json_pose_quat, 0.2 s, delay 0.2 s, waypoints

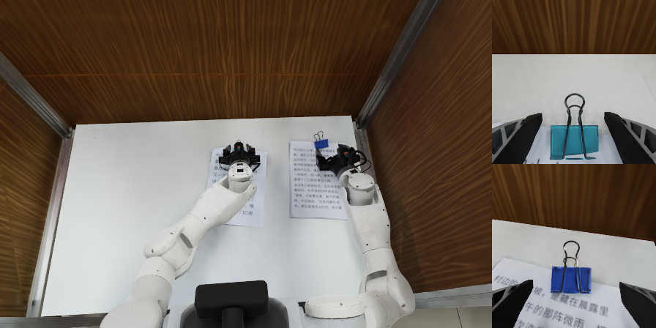R 576 -355 56, 85 17 -50, 20 -98 1, 80. L 621 -23 23, 82 -1 -58, -1 -100 -1, 59. Camera 34 -26 1227, 40 -2 -92, -5 -100 -1
{"right": {"position": [0.576, -0.355, 0.056], "rotation": [0.047, -0.862, -0.087, -0.498], "gripper": 0.080}, "left": {"position": [0.621, -0.023, 0.023], "rotation": [0.000, 0.889, -0.008, 0.459], "gripper": 0.059}}

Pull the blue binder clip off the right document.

{"right": {"position": [0.576, -0.354, 0.056], "rotation": [0.052, -0.860, -0.091, -0.499]}, "left": {"position": [0.613, -0.023, 0.029], "rotation": [0.002, 0.886, -0.010, 0.463]}}
